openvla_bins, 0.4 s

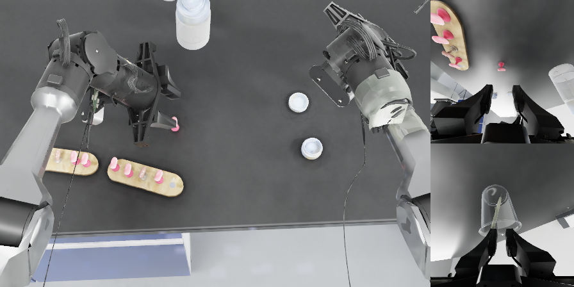R 250 -166 1062, 33 -22 92, -72 -69 9, 14. L -71 -57 1052, 50 27 82, 3 -95 30, 34. Camera 1044, 0 -35 -94

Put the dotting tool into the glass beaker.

128 119 106 128 128 128 32 127 128 129 128 128 128 87
